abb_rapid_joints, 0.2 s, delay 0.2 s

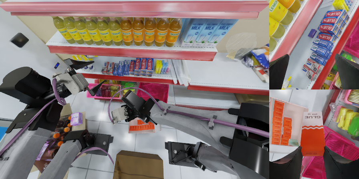R joints 59 101 53 -13 -11 -55, 190 55 426, 8 50 -86, 88 38 29, 36. L joints 12 42 32 3 57 46, 280 197 681, 70 -71 -7, -57 -50 -65, 86. Camera 58 4 976, 45 8 -89, 10 -99 -4
T_ROB_R: MoveAbsJ [58.9,101.1,52.6,-13.1,-11.1,-55.1], vmax, fine, tool0;
T_ROB_R: g_MoveTo 35.5;
T_ROB_L: MoveAbsJ [11.7,41.8,31.7,3.1,57.0,46.2], vmax, fine, tool0;
T_ROB_L: g_MoveTo 86.3;

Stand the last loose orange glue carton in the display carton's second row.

T_ROB_R: MoveAbsJ [62.3,117.2,62.0,-17.0,-3.9,-47.2], vmax, fine, tool0;
T_ROB_R: g_MoveTo 29.0;
T_ROB_L: MoveAbsJ [11.9,42.1,31.8,3.3,57.7,45.5], vmax, fine, tool0;
T_ROB_L: g_MoveTo 87.0;
